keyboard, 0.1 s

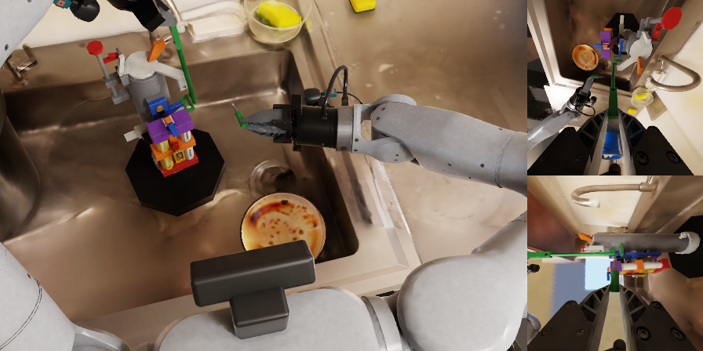R -28 802 491, -99 8 9, 8 100 -3, 11. L -128 591 537, 39 90 20, -50 2 87, 14. Camera 1115, 0 90 44, 100 0 0

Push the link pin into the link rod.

R> a1 x11 L> a1 f1 j1 x14
